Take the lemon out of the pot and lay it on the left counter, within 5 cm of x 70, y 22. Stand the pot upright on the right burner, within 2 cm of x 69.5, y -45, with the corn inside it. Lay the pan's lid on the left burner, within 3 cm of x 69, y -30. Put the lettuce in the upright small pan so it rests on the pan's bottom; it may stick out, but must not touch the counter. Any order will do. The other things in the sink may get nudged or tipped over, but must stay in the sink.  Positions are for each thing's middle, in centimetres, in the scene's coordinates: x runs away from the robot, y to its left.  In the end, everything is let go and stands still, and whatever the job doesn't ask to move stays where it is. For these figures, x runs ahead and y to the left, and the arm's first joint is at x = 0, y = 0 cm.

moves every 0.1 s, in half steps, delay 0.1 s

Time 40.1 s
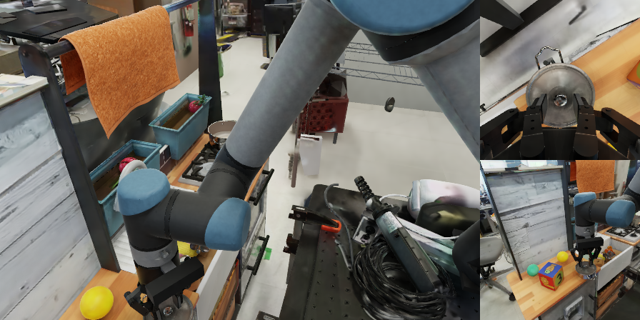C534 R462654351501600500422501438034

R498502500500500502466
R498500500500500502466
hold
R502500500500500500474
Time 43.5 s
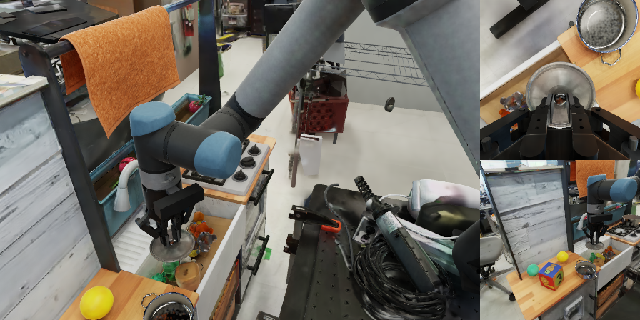C534 R460641388500600500422500438017

R512508702
R544510796
R540508738
R578510806
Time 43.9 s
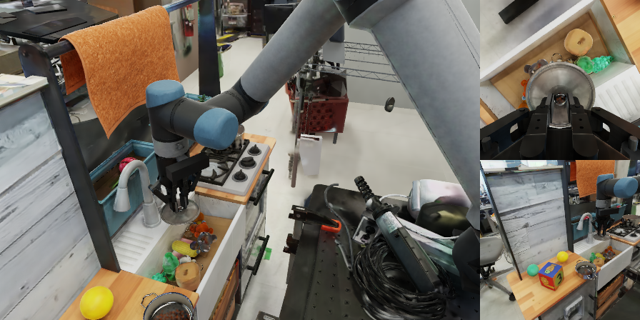C534 R462642416500600500422500438017

R568510736
R600510774
R582510706
R598510714
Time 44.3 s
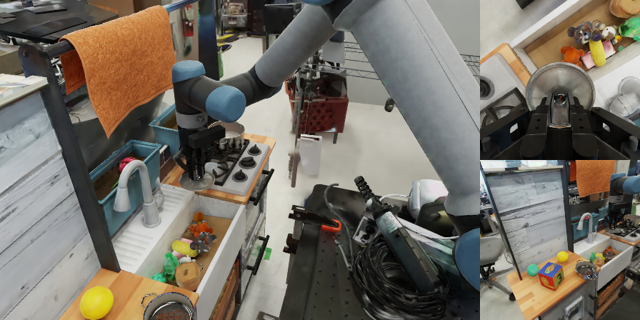C534 R470642448500600500422500438017

R590508678
R568508632
R546506586
R526506546
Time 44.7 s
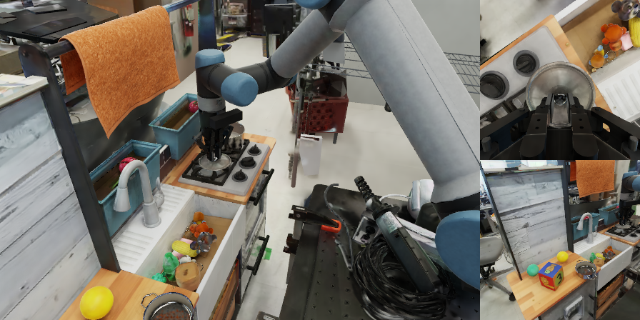C534 R481643470500600500422500438017

R512506522
R506506510
R502506506
R500506502
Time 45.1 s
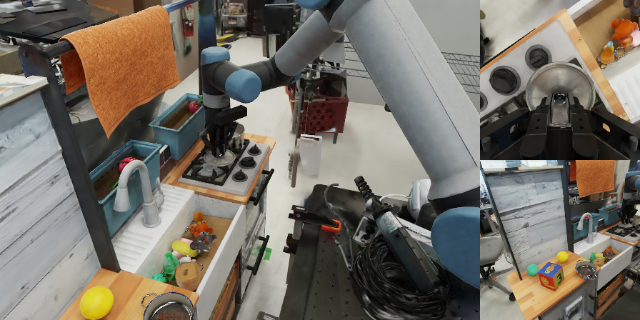C534 R483643474500600500422500438017

R498506502
R498504500
hold
hold
